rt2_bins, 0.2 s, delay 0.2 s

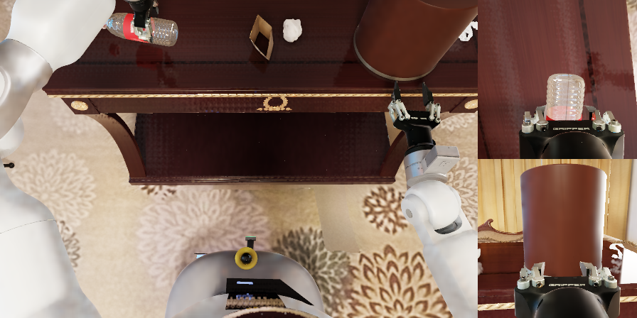R 574 -367 60, 99 -5 -9, -5 -100 0, 60. L 718 245 64, 25 4 -97, -96 14 -24, 60. Camera 96 20 785, 37 1 -93, 2 -100 0

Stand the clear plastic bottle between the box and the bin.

0 131 142 147 130 128 142 83 119 96 148 125 97 78 207
